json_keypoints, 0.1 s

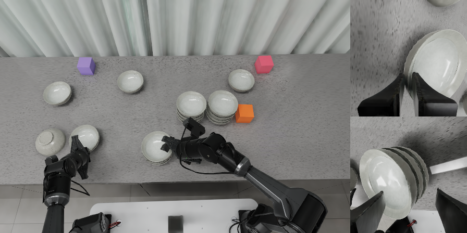R 231 7 100, 22 49 -85, -35 -77 -53, 65. L 254 338 44, 52 9 -85, 84 15 52, 10. Camera 0 5 850, 44 -2 -90, -3 -100 0
{"right": {"points": [204.7, -51.5, 201.9, 245.4, 39.5, 122.8, 216.0, -26.1, 77.7]}, "left": {"points": [192.0, 327.4, 146.2, 266.6, 340.2, 51.8, 241.6, 335.7, 36.2]}}

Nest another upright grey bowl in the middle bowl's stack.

{"right": {"points": [204.5, -52.6, 204.1, 245.0, 38.1, 124.3, 215.1, -28.3, 79.5]}, "left": {"points": [192.1, 327.7, 149.5, 262.6, 339.5, 52.6, 245.8, 336.4, 42.1]}}
